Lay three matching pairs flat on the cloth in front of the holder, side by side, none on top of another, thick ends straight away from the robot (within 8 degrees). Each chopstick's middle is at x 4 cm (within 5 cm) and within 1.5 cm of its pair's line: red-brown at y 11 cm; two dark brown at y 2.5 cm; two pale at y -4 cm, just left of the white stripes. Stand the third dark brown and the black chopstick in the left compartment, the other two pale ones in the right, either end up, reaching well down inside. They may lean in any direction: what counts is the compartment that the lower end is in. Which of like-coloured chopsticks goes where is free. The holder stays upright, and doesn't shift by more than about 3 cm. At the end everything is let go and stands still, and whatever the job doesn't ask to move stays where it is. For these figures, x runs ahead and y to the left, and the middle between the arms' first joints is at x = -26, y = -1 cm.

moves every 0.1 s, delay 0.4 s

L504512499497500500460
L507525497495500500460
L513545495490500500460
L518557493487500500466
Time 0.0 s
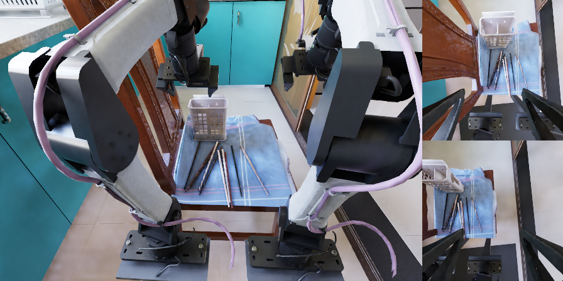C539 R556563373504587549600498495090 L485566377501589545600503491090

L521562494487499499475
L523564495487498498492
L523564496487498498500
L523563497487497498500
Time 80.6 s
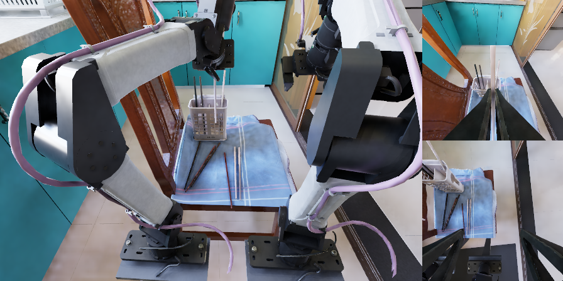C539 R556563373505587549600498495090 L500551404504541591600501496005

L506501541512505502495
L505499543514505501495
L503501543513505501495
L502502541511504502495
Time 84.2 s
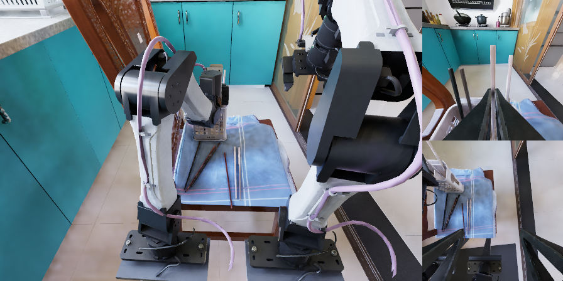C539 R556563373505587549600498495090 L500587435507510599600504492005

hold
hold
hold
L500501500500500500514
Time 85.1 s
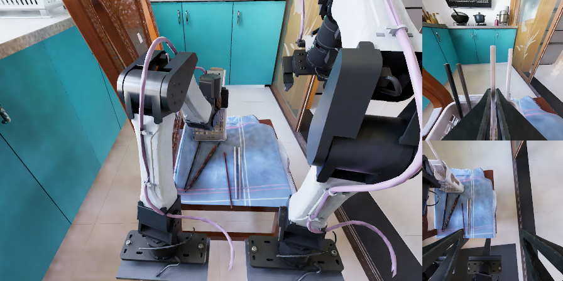C539 R556563373505587549600498495090 L500589435509511599599505491012

L499497486496500500500
L498494473492500499500
L494488451485500499500
L492477437481499498500
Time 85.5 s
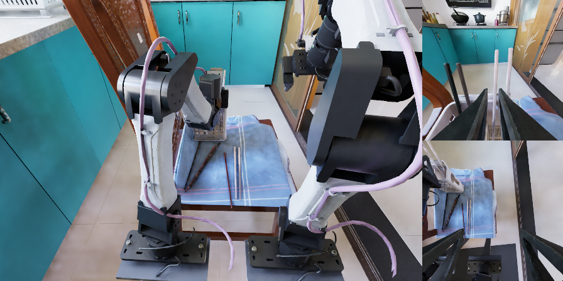C539 R556563373505587549600498495090 L500589435509511599599505491016

L487488435475500498500
L479512440467501501500
L471542447458502504500
L467554450454503505500
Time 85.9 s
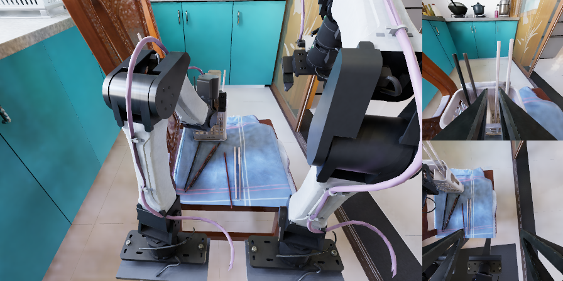C539 R556563373505587549600498495090 L497588426509520598599506490016

L469549454455503504500
L474541455458504503500
L480541461460505504500
L483547465460505505500
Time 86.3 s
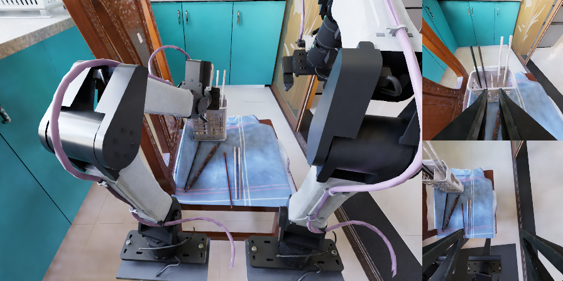C539 R556563373505587549600498495090 L491586410509543590599504488016

L490558473460504506500
L494561478460503507500
L498556486465502507500
L498548492469501507500
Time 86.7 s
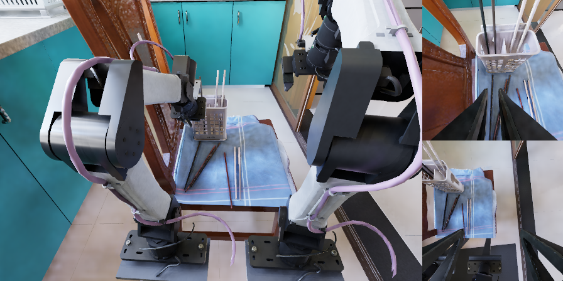C539 R556563373505587549600498495090 L481599402507574567599502487016

L498535493476500507500
L499525494481500506500
L499510492488500505500
L497501492493500504500
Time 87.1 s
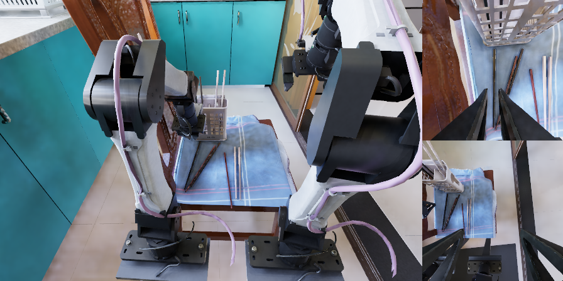C539 R556563373505587549600498495090 L479621398503594533599503483016

L497495492495500503500
L498494493496500503500
L498494494497500503500
L499494494497500503500
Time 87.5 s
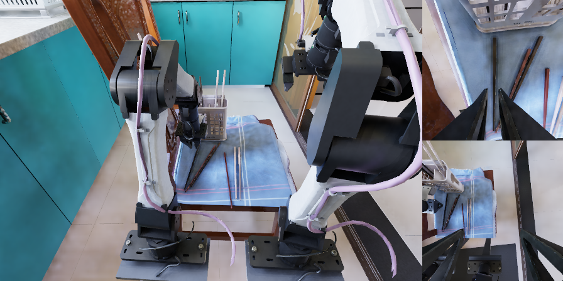C539 R556563373505587549600498495090 L479631399500599517598503483016

L499495494497500503500
L500496495
L500498496
L500499498
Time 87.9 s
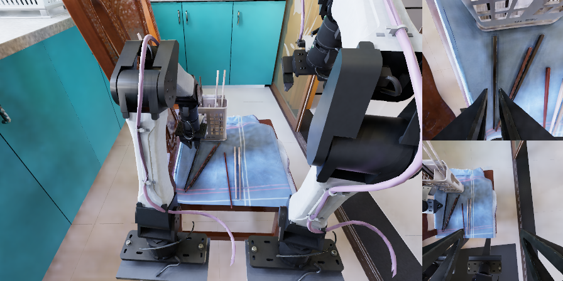C539 R556563373505587549600498495090 L478630398499599516598503483016

hold
hold
L501499502
L501499502
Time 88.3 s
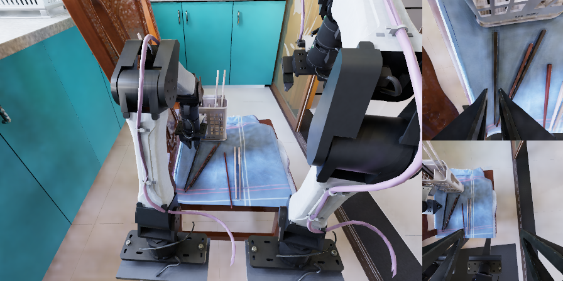C539 R556563373505587549600498495090 L478629397497599513598505482016

L501499502
L500499502
hold
L501514499499500500500
L501528497497501500500
L501534495496501500500
L500537493496501500500
L500528493497500500500
L501520496
L501514497
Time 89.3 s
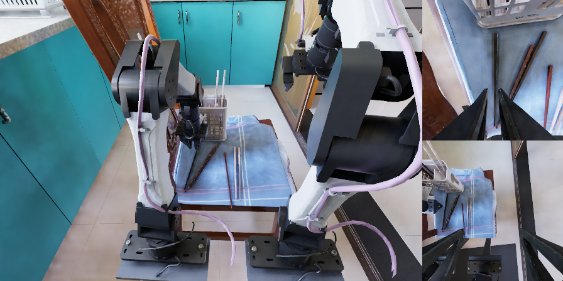C539 R556563373505587549600498495090 L478631398497599513598505482016

L500513495
L500513493497501500500
L499512492496501500500
L499512491496501500500
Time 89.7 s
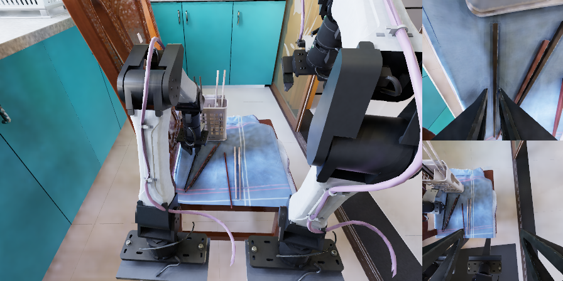C539 R556563373505587549600498495090 L478637397497599512598505482016

L499512491496500500500
L499510492497501500500
L500506495
L500502498
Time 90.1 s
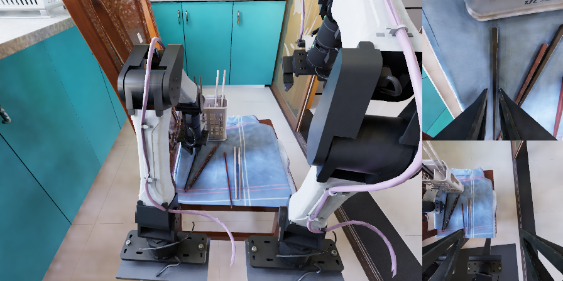C539 R556563373505587549600498495090 L478638398497599513598505482016

hold
hold
L501501500
L500502500
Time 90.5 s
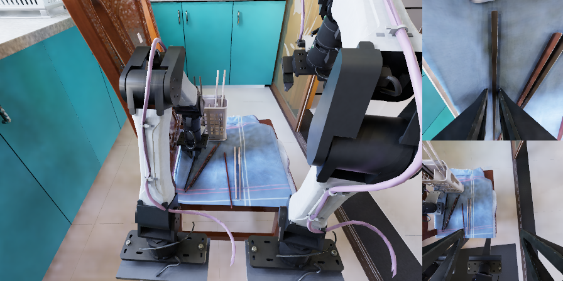C539 R556563373505587549600498495090 L478640396496599510598505482016

L500502500500500500483
L500502500500500500483
L497502500500499502495
L497502500500499502495
L497502500500499502495
L496493498
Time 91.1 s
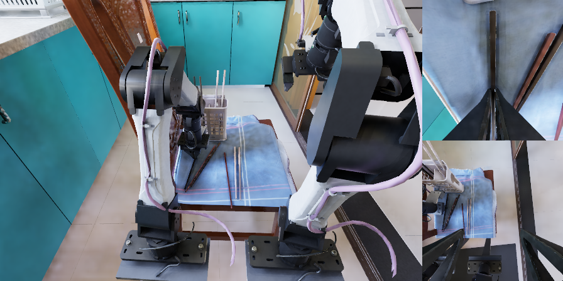C539 R556563373505587549600498495090 L479640396498599510598504481005

L496484497
L496469495
L496453496
L498455498
L500462503503500500495
L500476502
L499484500
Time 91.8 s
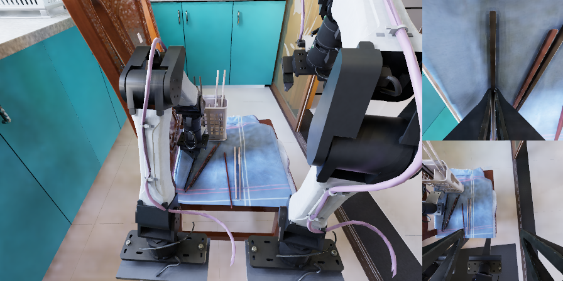C539 R556563373505587549600498495090 L479639394497600508598505481005

L500484502
L501484504
L501485505503500499495
L500488504503500499495
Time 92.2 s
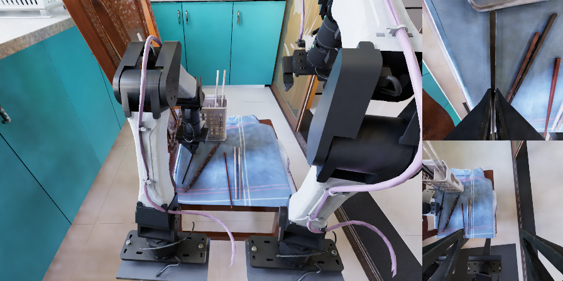C539 R556563373505587549600498495090 L478633394496600508598505481005

L500493502
L501498500
hold
hold
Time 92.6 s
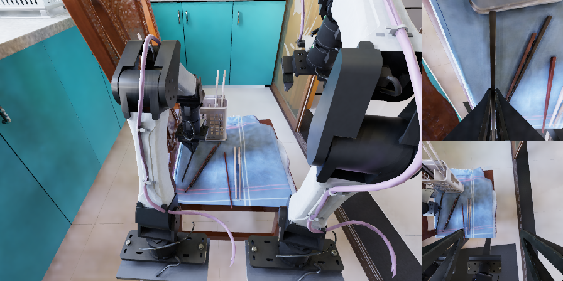C539 R556563373505587549600498495090 L478630394497600509598505481005

hold
L514500497500498499495
L527500493500497498495
L539500489500495497495
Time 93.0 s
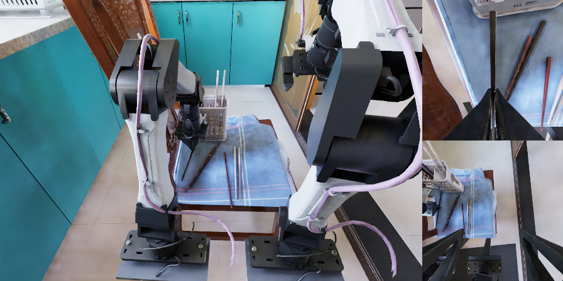C539 R556563373505587549600498495090 L478628394497599510598505481005

L545500486500494497495
L544500484499492496495
L529500488499491497495
L525507489499491497495
L523512491499491497495
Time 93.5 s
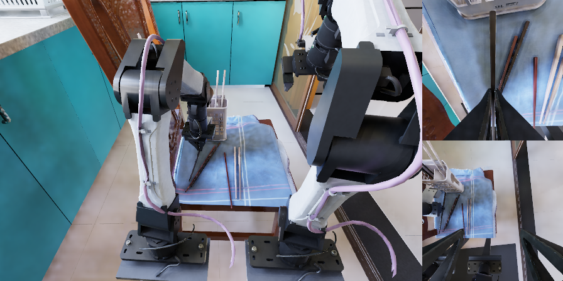C539 R556563373505587549600498495090 L486628393498599510598504481005

L524516491499492497495
L520518490498494498495
L511523492497495499495
L503527493497496499495
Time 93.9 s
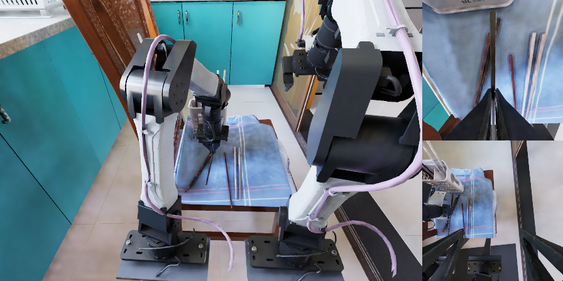C539 R556563373505587549600498495090 L497628390499599510599502485005

L500530493496497500495
L500528493496497500495
L501524495497498500495
L501523495497498500495
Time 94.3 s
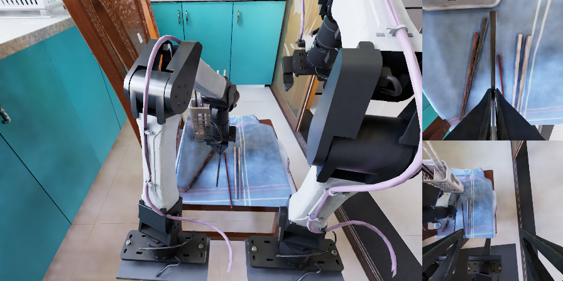C539 R556563373505587549600498495090 L503629389501599512599500488005

L500523494497498500495
L500525493496498500495
L499523493496498500495
L500520493496498500495
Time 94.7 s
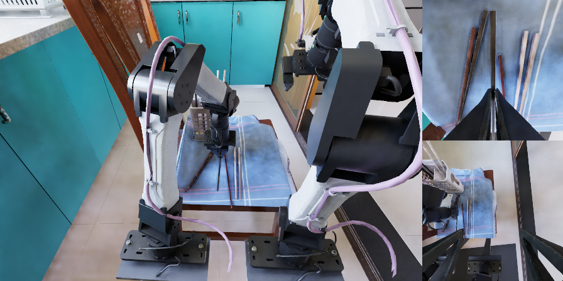C539 R556563373505587549600498495090 L503633388501599512599500489005

L499517493497498501495
L499515493496499501495
L499515492496499501495
L498515492496499501495
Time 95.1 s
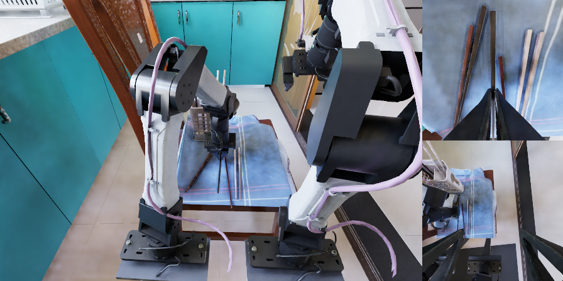C539 R556563373505587549600498495090 L503636389502599512599500489005

L499513492496499501495
L500508495
L501503498
hold
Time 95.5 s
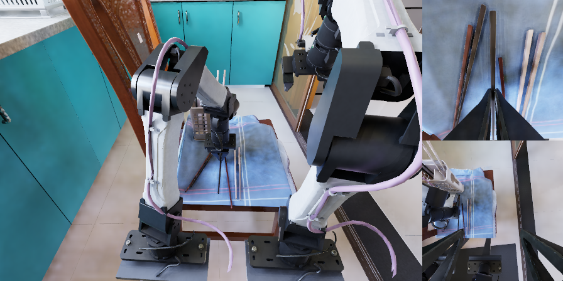C539 R556563373505587549600498495090 L503637388502599512599500490005

hold
hold
hold
L500500499500500500514
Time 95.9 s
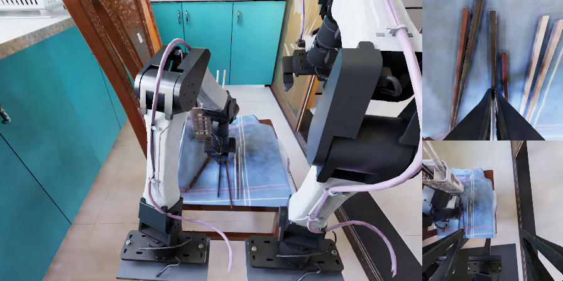C539 R556563373505587549600498495090 L502640387501600509600500491005

L500500500500500500505
hold
hold
hold
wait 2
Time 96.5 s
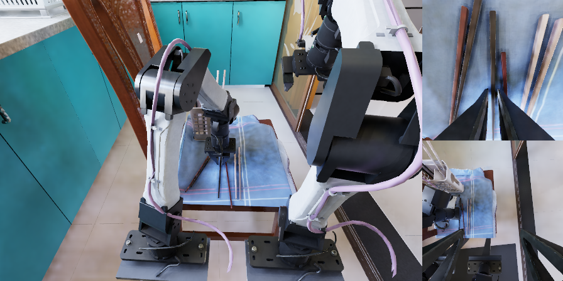C539 R556563373505587549600498495090 L503640387501600509600500491012

L500486501
L500473501
L495460510505507498500
L490449519509514497500
L484457527513523496506
L478472533515528496506
L480490528513527497500
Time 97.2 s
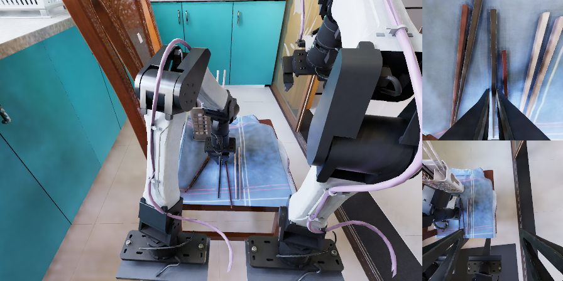C539 R556563373505587549600498495090 L502639386500600507600500490010

L486500523512524498500
L495499516509518498500
L500495513508512498500
L501493511506507498500
